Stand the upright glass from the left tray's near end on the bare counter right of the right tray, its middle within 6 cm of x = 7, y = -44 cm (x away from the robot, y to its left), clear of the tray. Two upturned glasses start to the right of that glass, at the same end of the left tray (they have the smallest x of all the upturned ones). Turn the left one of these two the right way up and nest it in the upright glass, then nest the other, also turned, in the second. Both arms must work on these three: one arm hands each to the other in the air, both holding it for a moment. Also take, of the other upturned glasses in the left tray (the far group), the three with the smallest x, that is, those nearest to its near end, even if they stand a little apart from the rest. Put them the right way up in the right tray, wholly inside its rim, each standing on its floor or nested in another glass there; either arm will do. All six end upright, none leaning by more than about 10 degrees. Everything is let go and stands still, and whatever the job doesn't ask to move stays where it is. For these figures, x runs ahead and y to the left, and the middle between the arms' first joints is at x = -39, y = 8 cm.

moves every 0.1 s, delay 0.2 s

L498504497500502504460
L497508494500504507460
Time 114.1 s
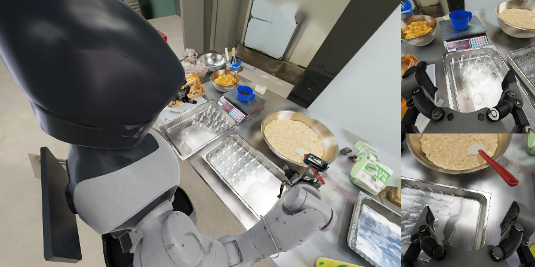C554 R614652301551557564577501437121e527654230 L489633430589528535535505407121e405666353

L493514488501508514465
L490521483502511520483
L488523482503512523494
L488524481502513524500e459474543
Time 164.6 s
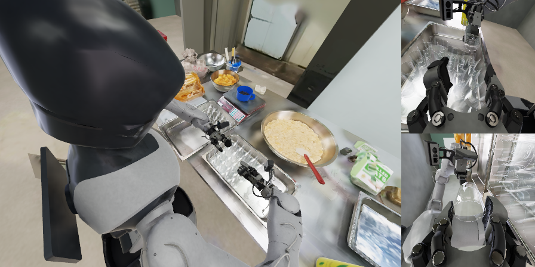C554 R549668319443515581507599487052e547620218 L536662351562517424427480435061e431618406

R528503482483498484490 L472506541514491520500
R527504482482498484490 L472507542514490520500
R527505482482498484490 L472507542515490520500e474483504
R527503483482498484490 L473506541515491521500e479488502
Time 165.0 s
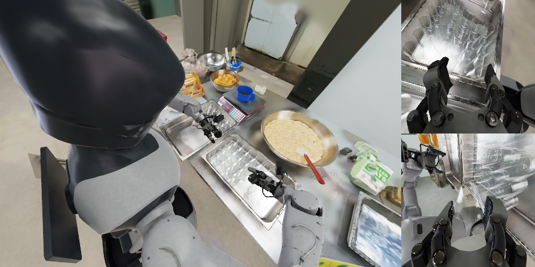C554 R561673310448549570530587461052e548612216 L526665368561552440444475421061e417605411

R526504483482498484490 L474504541514491520500
R525504484482497484490 L475504541515491519500
R524505483482497484490 L474506542515490520500
R524505484482497484490 L473507540514490521500
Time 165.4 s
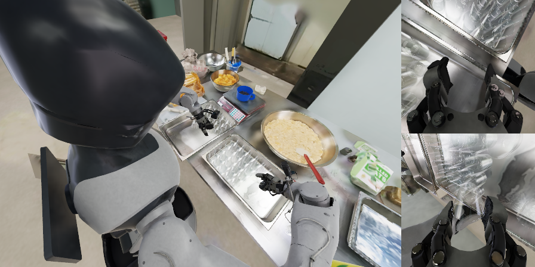C554 R573676301462577551550563441052e550606218 L515669384546581463464479409061e410599412

R524505484481497485490 L474507541515491520500
R523505485482497485490 L475507541515491520500e512500500
R524505485482497485490 L475508541515491521500e516502499
R519504487485498488490 L480507533512492517500
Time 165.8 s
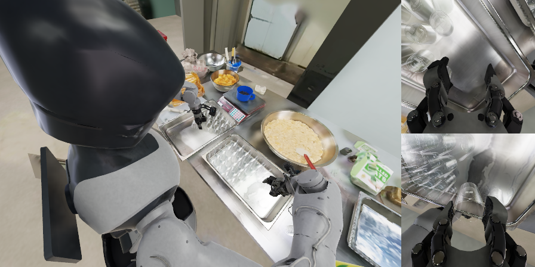C554 R585679292481595526564532430052e551601222 L504673401521597488483492402061e412594412

R515503491489498490490 L483506527510494514500
R510502493492499493490 L487505521507495510500
R506501496494499496490 L492504514505497507500
R503500499497499498490e501492506 L496502507503499504500
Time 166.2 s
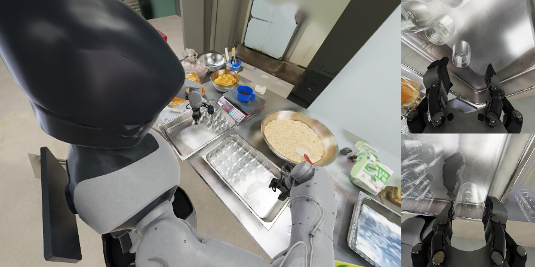C554 R593681286498600506569506428052e552598227 L496677414498600506495506400061e417594412

Re500493503 Le503495499
R502499499
hold
hold
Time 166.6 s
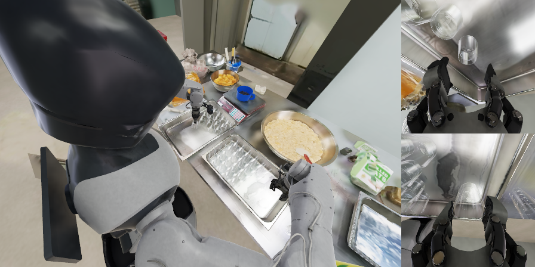C554 R595681285500600502570501428052e553597228 L495678417492599509496509400061e420594412

hold
R500508501 L500506500
R500517502 L500513500
R498531500 L498523501
R498541499 L497528501
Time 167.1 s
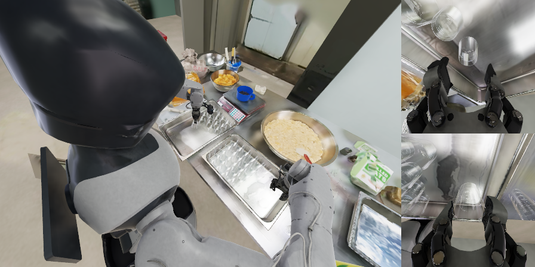C554 R595682285501600503570501428052e553597229 L495679417493599509496509400061e420594412

R497539498 L496526501
R497533498 L496521501
R498521499 L498514501
R497513498 L498509500
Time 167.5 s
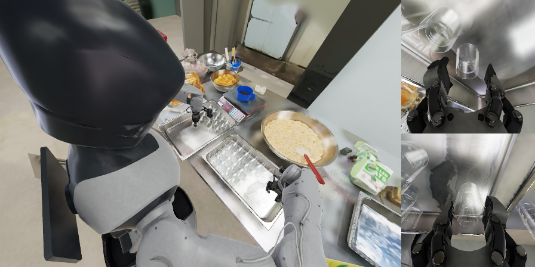C554 R595696286501600503570501428052e553602232 L495688417493599509496509400061e422597412

R498506499500500501521 L499504500500500500468
R499503499500500501521 L499502500500500500468
R499502499500500500515 L499501500500500500479e502495500
R498502500 L499501500500500500485e502495500
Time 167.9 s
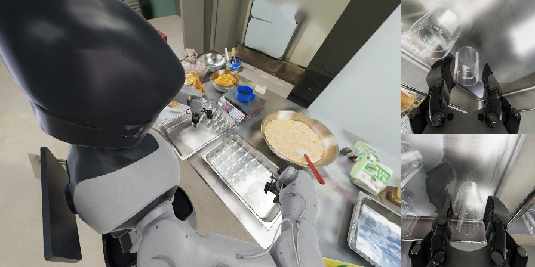C554 R595700285501600503570502428063e553604233 L494691417493599509496509400048e423598411

R498502499 L499501500500500500485
R499502498 L499501500500500500485
hold
hold
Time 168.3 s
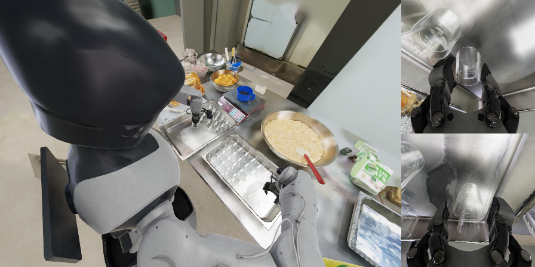C554 R595700286501600503570502429071e553604233 L494691418493599509497509400045e423597411

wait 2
R500493500 L500491499
R500485500 L500481498
R498469504503501502500 L503460498
R495457508506501505500 L506445497
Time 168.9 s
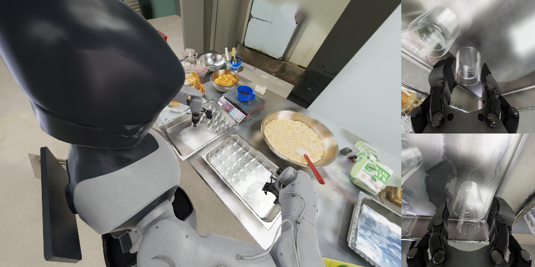C554 R594699285500600502570502428071e553604232 L494690417492599509496509400045e422596412

R488463514513502509500 L519450483495503491490
R482475518518502512500 L527462469490507484490
R480485516518502514500 L529478460487509481490
R479489516518503515500 L531487456486509479490
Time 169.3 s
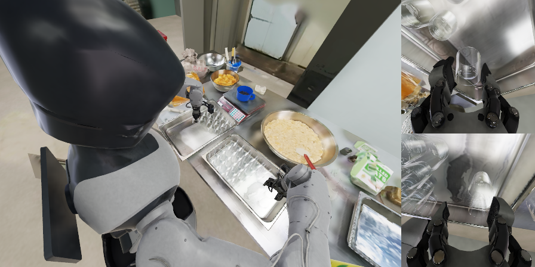C554 R589686290489598515568518429071e552601227 L498673412499600504494504400045e418591412

R479490515518503515500 L529493454485509479490
R479490515517503515500 L529494454484510479490
R479490516517503515500 L529494454484510479490
R479490516518502515500 L529494454485509479490e497521500
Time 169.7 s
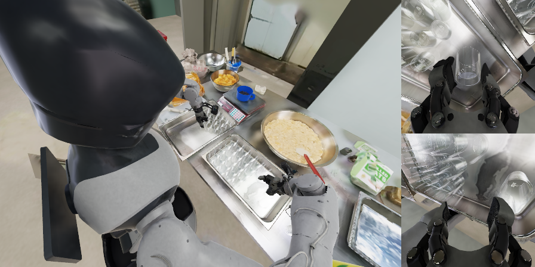C554 R579681298469586540558551436071e551604222 L510667394529594482478488403045e412593412

R479490515518503515500 L528494454485509479490e501525499
R479491514517503515500 L528494453484509479490
R479491515517502515500 L529495453485510480490
R479491516517502515500 L530495454485510480490
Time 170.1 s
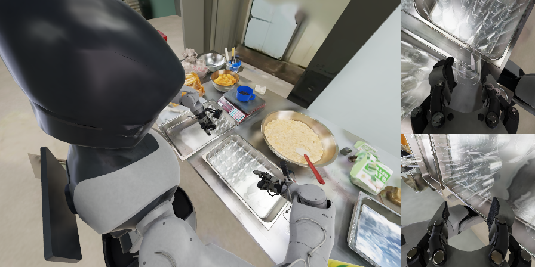C554 R568676306454564562541577451071e550609219 L521663376552574457459478412045e412601412

R478492515517503515500 L530495455485510480490
R477492516517502515500 L529496455485509480490e526539487
R477492515517502514500 L530495454484509480490e530544482
R478492516516502514500 L530494454484509480490
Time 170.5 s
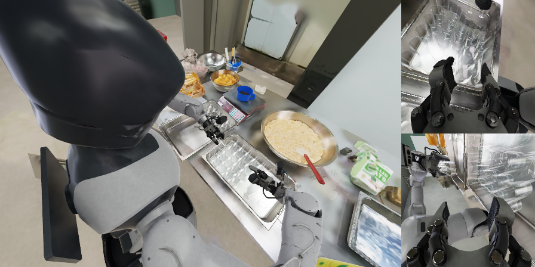C554 R559671314445534576521594473071e548615218 L532661358563544436439477424045e420612410

R482494513513501512500 L526496462487508483490
R485495510510500509500 L522496468489507486490
R490496507507500506500 L517497479492504490490
R492497506506500505500 L512497486495502493490
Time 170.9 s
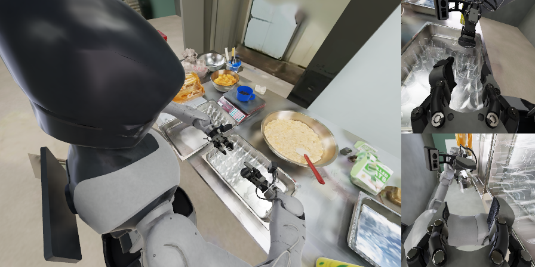C554 R551666320444507582503600493071e547621219 L541660341561512422424482438045e433627401

R496498504503500503500 L507497494498501496490
R498500502 L504497498
L502497501
L502497501
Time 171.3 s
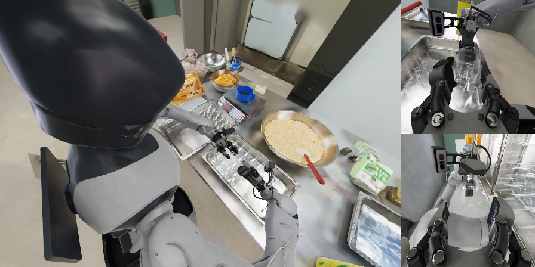C554 R548665321444499583497600499071e546624220 L545660337559503419420485442045e439632396

L502497500
L502497500
L501497500
L501498501
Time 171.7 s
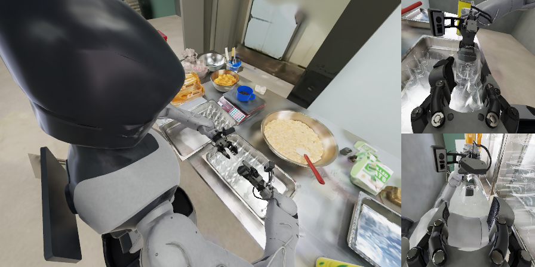C554 R548665322444499583497600499071e546624220 L545660337559502419420485442045e439632396

hold
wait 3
R495501506500502499500
R490503512
R484502515
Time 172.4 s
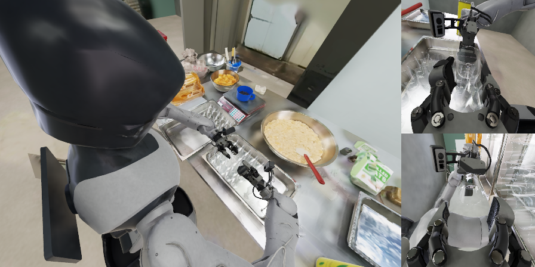C554 R548665322444499583497600499071e546624220 L545660337559502419420485442045e439632396

R485502518
R487501513
R492501507
R497501503
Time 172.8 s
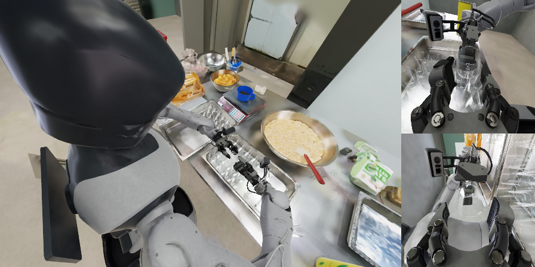C554 R543666329445499584498600500071e546624221 L545660337559502419420485442045e439632396

R498501502
R498501501500501500467
R499501500500501500467
R499501499499500500479
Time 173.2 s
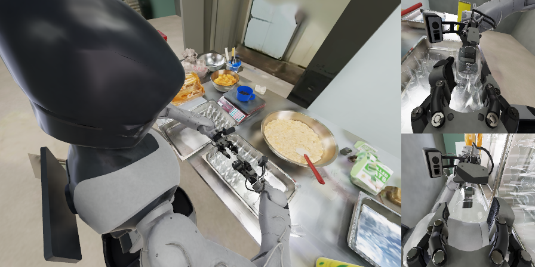C554 R542666330445499584497600500066e547624222 L545660337559502419420485442045e439632396

R499501499499500500488
R499501499500500500488
R499501499500500500488
hold
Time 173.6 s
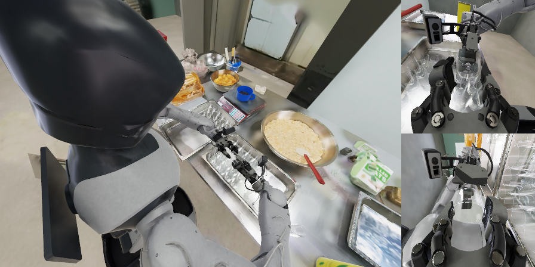C554 R542666330446499584497600499052e547624222 L545659337559502419420485442045e440632396

L500501500500500501519
L500500500500500501519
L500499500500500500514
L499500500
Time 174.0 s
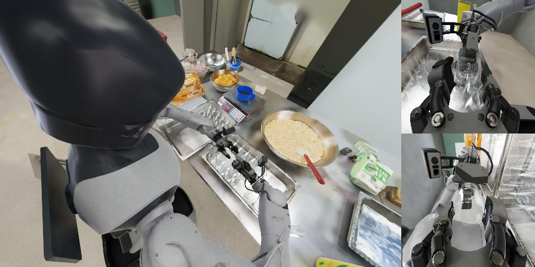C554 R542666330446499584497600499052e546624221 L546660337559502419420485442053e439632396

R506500492 L493500509
R512500483 L487500518
R528503475493500494490 L476497537e477487518
R539506471486499488490 L466492549e468482522
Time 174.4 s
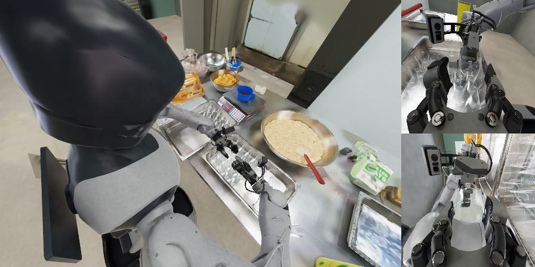C554 R542666328445499583497600499052e547623221 L544659339558502419420485442061e437631397

R545503478482499484490 L467491551
R542504485480499482490 L471490544
R539502489480498482490 L480492528
R539502490480498482490 L489494519
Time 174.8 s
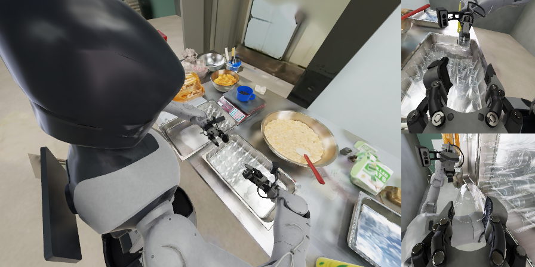C554 R556671317445527579515596477052e548618219 L531657357558502419420485442061e427626404

R538502491481497482490 L495496506
R537503491481497482490 L499497503e503491503
R537503491480497482490 L500498500e505489503
R537503491479497482490
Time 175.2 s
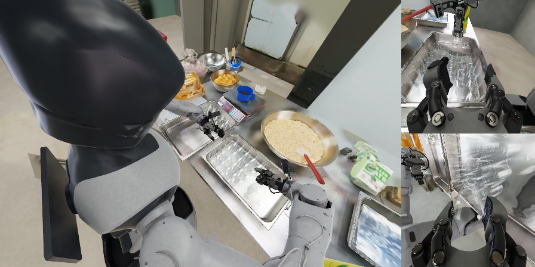C554 R572676310454563563539578451052e551609224 L527655363559502419420485442061e422623406

R537503491480497482490
R536503491480497482490
R536503491479497483490
R535503492479496483490 Le505490503
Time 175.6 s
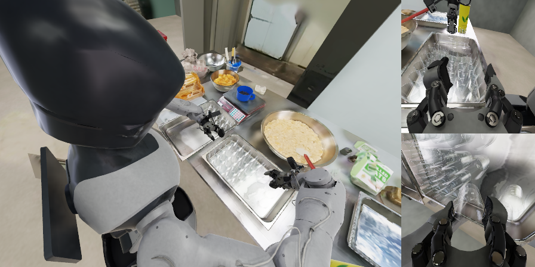C554 R589679303472588538558547433052e553603234 L527655363559502419420485442061e423620407

R530503494483497485490 Le506488503
R525502495486498487490
R518501496490499491490
R512500499493499494490
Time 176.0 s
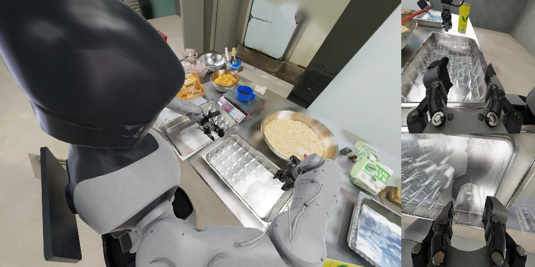C554 R603681297493599511568513428052e554599245 L526655364559503419420485442061e424618407

R507499501497499497490
R502498502 Le504493501
R501498501 Le504493501
R501498501
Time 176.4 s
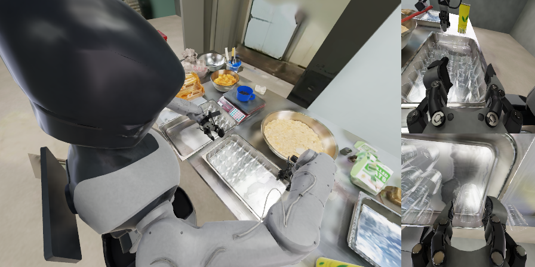C554 R607682296500600502570502428052e554599250 L527655363559502419420485442061e425618407

R501498501
R501498501
R500499501
R500499501
hold
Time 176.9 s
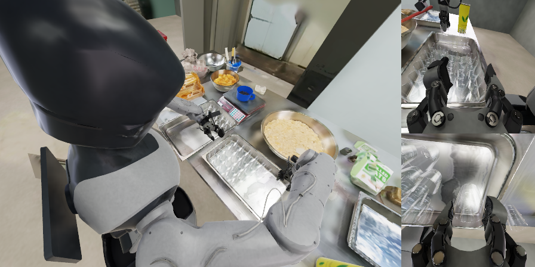C554 R607682296500600502570502428052e554599250 L527655363559502419420485442061e425617408

hold
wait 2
R500509501
R500517501
R499532500
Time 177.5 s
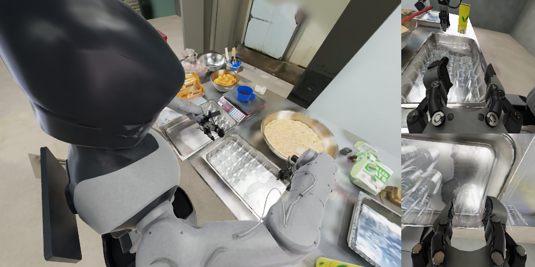C554 R608682296500600503570502428052e554599250 L527655363559502419420485442061e426616408

R499541499
R497540498
R497534498
R498522499
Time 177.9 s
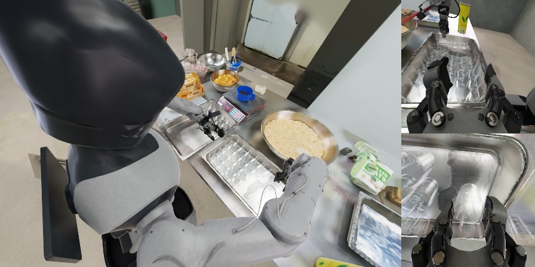C554 R608693297501600503570502428052e553604253 L527655363559502419420485442061e426616408

R498514499
R499507500500500500521
R499504500499500500521
R499502500499500500515
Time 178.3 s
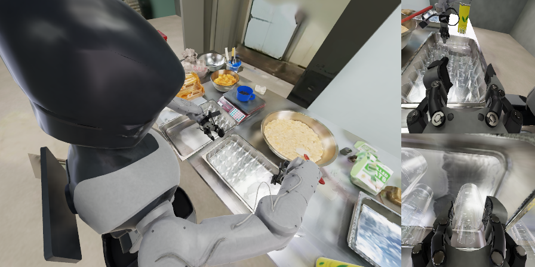C554 R608700296501600503570502428054e552609256 L527655363559502419420485442061e426616408

R498502499
R499502498
R500502498
R500501498
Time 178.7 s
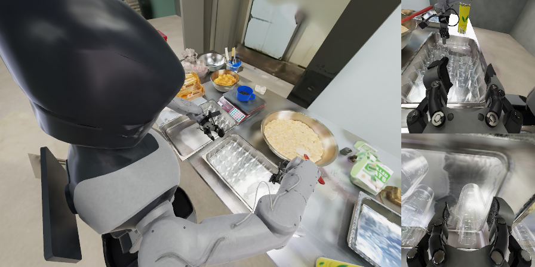C554 R608701297501600502570501428071e552609256 L527655363559502419420485442061e426616408

R499502499
hold
hold
hold
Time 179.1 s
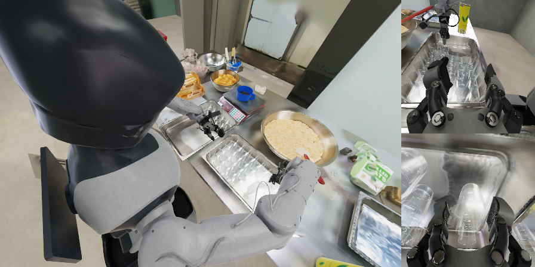C554 R607701297500600502570501428071e552609256 L527655363559502419420485442061e426616408

hold
R500491500
R500482500
R502460501
R502445501
R503444502
